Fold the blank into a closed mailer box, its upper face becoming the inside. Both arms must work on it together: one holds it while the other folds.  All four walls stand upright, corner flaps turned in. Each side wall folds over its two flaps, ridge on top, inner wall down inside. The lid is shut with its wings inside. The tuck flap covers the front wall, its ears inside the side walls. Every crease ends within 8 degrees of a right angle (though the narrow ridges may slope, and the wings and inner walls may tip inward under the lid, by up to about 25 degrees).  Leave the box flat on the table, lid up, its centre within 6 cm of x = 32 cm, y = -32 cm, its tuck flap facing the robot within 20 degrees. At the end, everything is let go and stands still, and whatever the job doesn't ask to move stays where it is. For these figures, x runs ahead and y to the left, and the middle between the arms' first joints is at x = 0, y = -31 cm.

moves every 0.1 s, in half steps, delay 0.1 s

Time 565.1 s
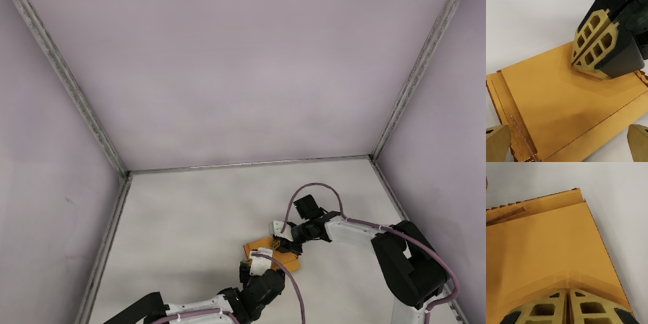C548 R519709345427568498497499600000 L512703328526558577596489475078

hold
L496504496496500502512
L490504491494502504512
L487504487490502507507
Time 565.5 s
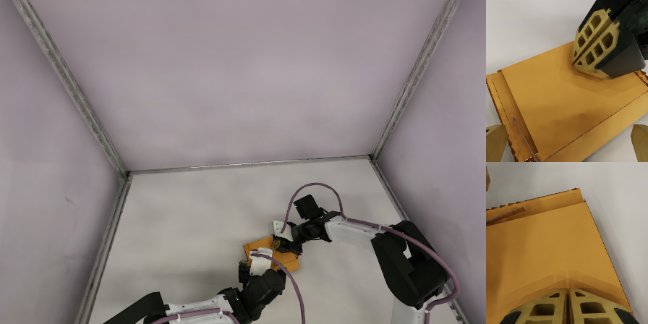C548 R519709345427568498497499600000 L512703328526558577596490476086

L487502485490502507500
L487502483488504507500
L489502481486504505500
L487504481486504507500
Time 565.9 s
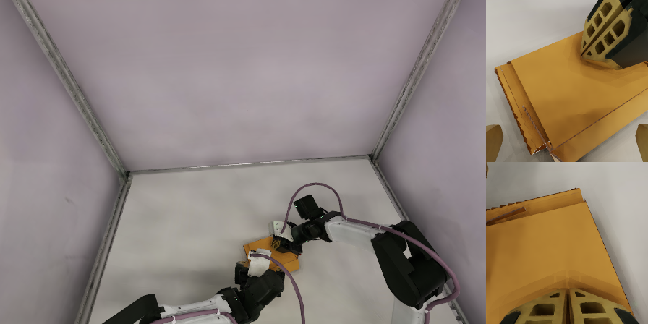C548 R519709345427568498497499600000 L509704326523562575597493476089

L489504481484504505500
L493504484486504503500
L493504484486506503500
L491504483486506505500
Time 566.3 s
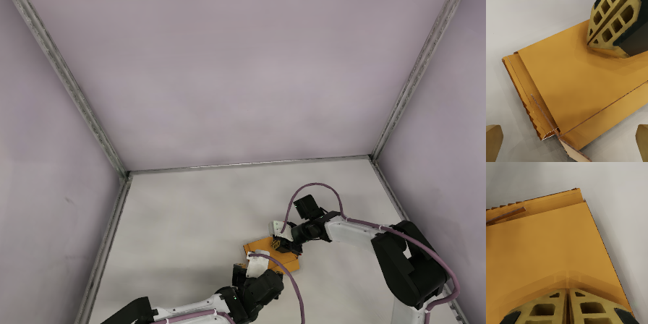C548 R519709345427568498497499600000 L507704324521566572597496476089

L495502486488504503500
L499502490490504501500
L500502494492504500500
L500502494494504498500
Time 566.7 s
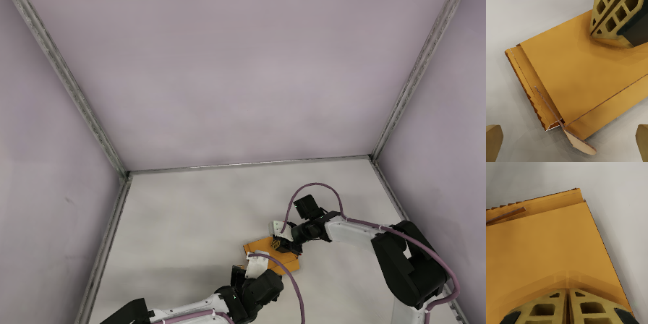C548 R519709345427568498497499600000 L506704323519569569597497476089

L502500496494502498500
L502500496494502498500
hold
hold
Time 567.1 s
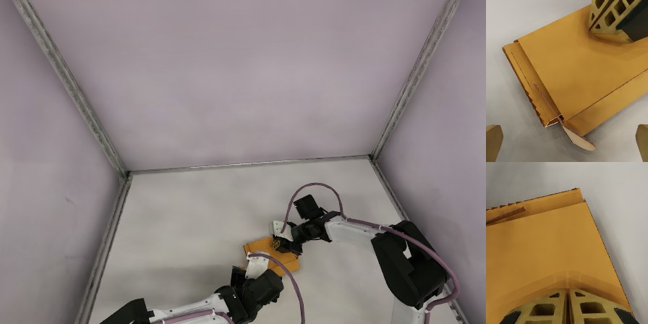C548 R519709345427568498497499600000 L506705322520571568597497475089

hold
hold
hold
hold
